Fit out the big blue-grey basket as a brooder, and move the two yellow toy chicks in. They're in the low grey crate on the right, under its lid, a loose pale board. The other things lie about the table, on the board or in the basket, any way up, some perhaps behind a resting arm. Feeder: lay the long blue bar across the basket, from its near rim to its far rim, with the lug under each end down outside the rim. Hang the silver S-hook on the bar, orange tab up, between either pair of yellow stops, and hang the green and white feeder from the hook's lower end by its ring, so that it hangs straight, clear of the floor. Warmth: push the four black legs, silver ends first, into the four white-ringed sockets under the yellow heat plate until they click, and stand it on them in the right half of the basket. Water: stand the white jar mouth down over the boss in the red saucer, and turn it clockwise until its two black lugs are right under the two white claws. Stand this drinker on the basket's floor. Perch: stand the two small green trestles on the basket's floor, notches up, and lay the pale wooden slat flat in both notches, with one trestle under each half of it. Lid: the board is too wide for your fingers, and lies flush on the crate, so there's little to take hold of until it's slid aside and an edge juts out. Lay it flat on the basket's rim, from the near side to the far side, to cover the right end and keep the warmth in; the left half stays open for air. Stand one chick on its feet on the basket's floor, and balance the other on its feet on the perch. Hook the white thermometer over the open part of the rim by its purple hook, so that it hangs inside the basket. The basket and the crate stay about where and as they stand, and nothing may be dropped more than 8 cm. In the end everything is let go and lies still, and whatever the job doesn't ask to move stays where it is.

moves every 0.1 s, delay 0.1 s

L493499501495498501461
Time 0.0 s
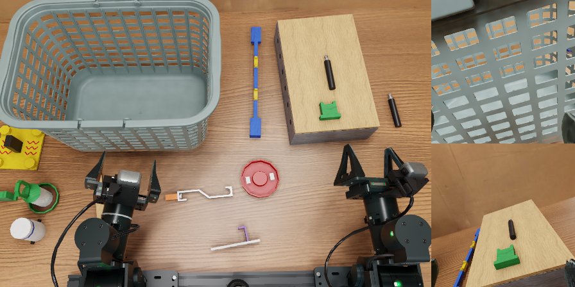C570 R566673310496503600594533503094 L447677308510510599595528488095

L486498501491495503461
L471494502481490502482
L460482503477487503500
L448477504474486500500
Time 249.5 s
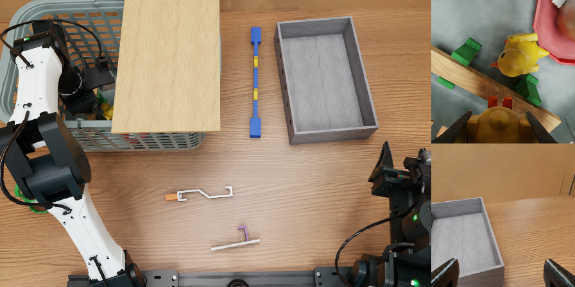C570 R580668308521518596598500479063 L410704350498600503555503416036

L499508492
L499508492
L499506494
L500504497
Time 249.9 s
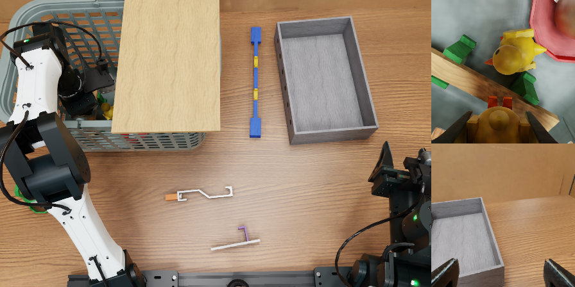C570 R580668308521518596598500479063 L410705349498600501554501416036

L501502499
hold
hold
hold
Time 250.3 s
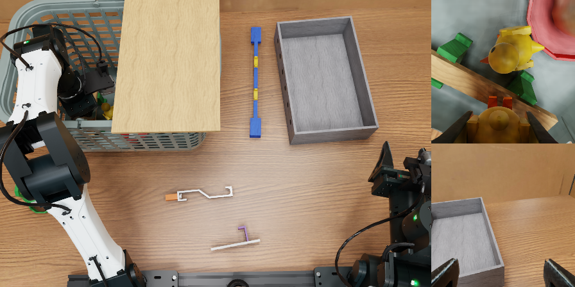C570 R580668308521518596598500479063 L410706348498600500554501416036

hold
L500503501
L499506502501499500490
L499509501
L499510499
L499506499
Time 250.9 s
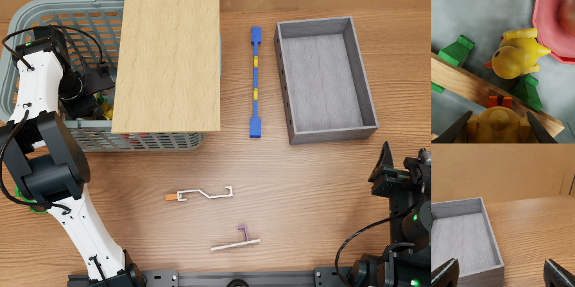C570 R580668308521518596598500479063 L410708349498600501554502416036

L499503499
hold
hold
L499500500500500500530
L499500500500500500530
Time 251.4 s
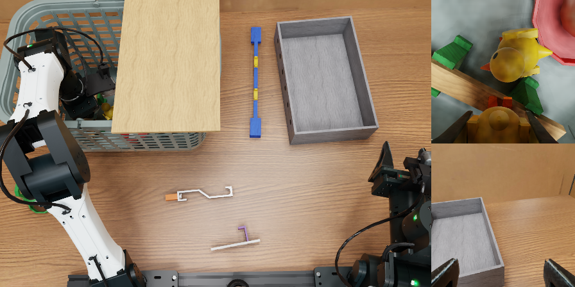C570 R580668308521518596598500479063 L410709349498600501554502416038

L499500500500500500525
hold
hold
hold
R493500505498497501487 L500492502
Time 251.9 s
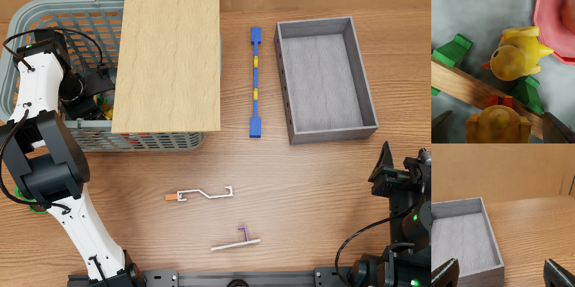C570 R580668308521518596598500479063 L409709349498600501555502416065

R486500510496494502487 L499484504502500500500
R471509519490489505493 L498473506503500501500
R461517525485486507500 L498463507505500501500
R453527529483488507500 L499457508506499501500
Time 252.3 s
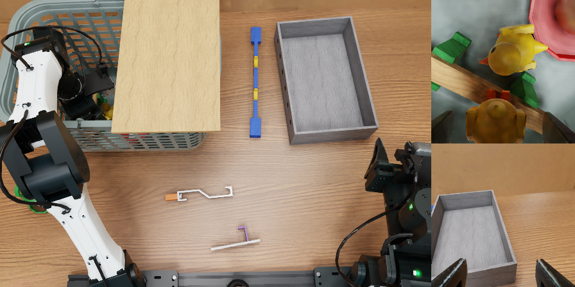C570 R574670313511526596599500488051 L409706348499600500555500416065

R451531531483491505500 L501453508508497501500
R448528530487496502500 L504444510514495502500
R449524530490500500500 L508435510519493502500
R449520529495503500500 L510417510528490503500
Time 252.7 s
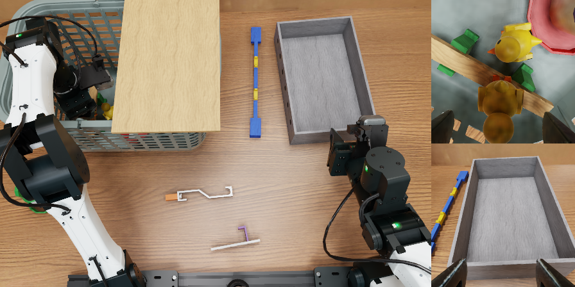C570 R555682323495546589600502504051 L409699349498600502556503417065

R450517529498505500500 L511407510534489503500
R449517529500506500500 L510406503536487503500
R449518529501507500500 L509411496535486502500
R452521530502508500500 L510418484535483499500
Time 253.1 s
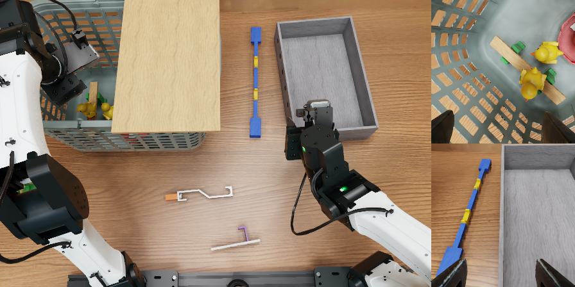C570 R533691335494550586600500507051 L409670352489591541563538433065

R454523532502508501500 L511423475535481496500
R461530533502508501500 L515433461536479490500
R467535533501509501500 L518442452537477485500
R480537530500508500500 L518459444537476480500
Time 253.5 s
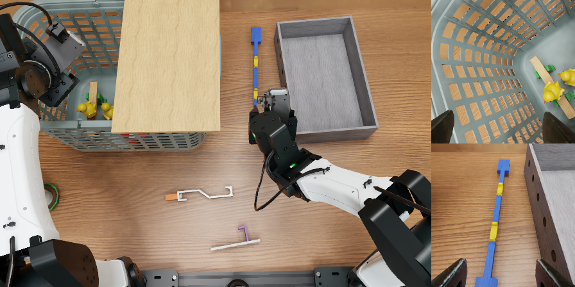C570 R519700346498549587600500502051 L412651345481572567572557460065

R489535527499508500500 L517471442537476476500
R498525519500506500500 L515484441537478472500
R502516514500504500500 L513490443538480471500
R505507507500504500500 L509498444538482470500
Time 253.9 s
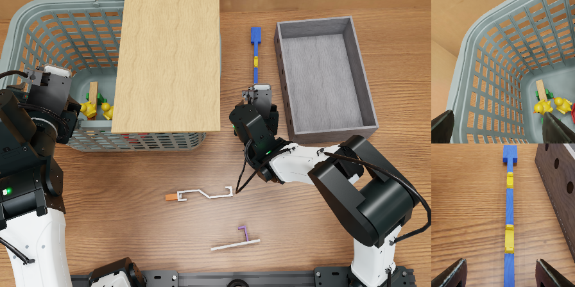C570 R514711355502550586600499498051 L416643327473543586587550502065

R505503504 L506505445538483470500
R503502501 L502522451533484471500
R503503500 L500534456528486472500
R503503500 L496549469516488476500
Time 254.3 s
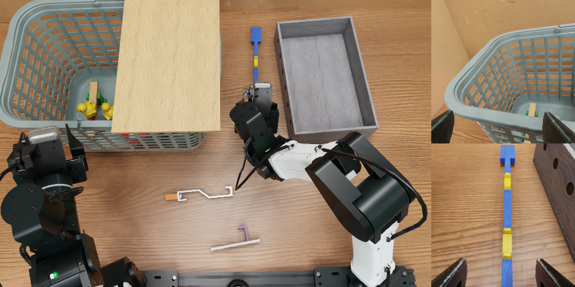C570 R514711356503550586600499497051 L418647309465514592592521532065

R503503500 L494553478508489479500
R503503500 L495542488503492486500
R502502500 L496530492500494490500
L497513495501496495500
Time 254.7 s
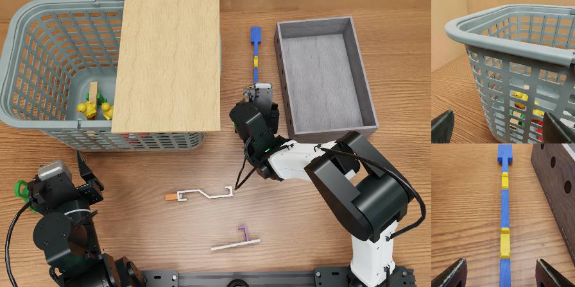C570 R515712356504550586600499495051 L417665303460517590591501541065

L497503496502497497500
L498497496503497498500
L498496497503497499500
L499496497503498499500
